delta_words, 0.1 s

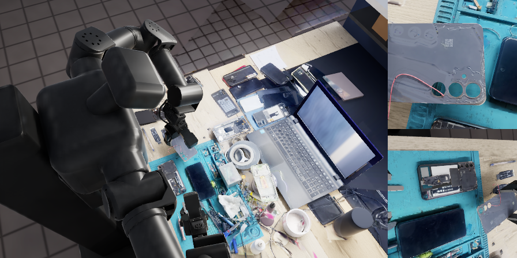R -9 1094 295, -16 75 64, 97 0 24, 33. L -70 1176 631, 0 100 1, -81 1 -58, 74. Camera 1231, 0 87 50, 100 0 0

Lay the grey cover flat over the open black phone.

R right 0 open 1 L left 15 down 2 near 57 cw 5 tipleft 1 close 7
